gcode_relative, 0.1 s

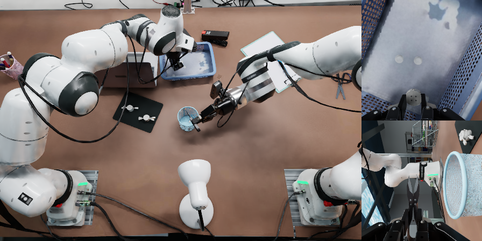R 247 -15 156, -49 87 0, 0 0 -100, 17. L 577 77 48, -1 1 -100, -85 -53 0, 27. Camera -46 29 1028, 32 2 -95, -1 -100 -2

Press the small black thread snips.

T1 G91 G1 X0.0 Y0.0 Z0.0 A0.0 B0.0 C0.0 S16.6
T2 G91 G1 X0.5 Y0.0 Z-2.5 A0.0 B0.0 C0.0 S0.4
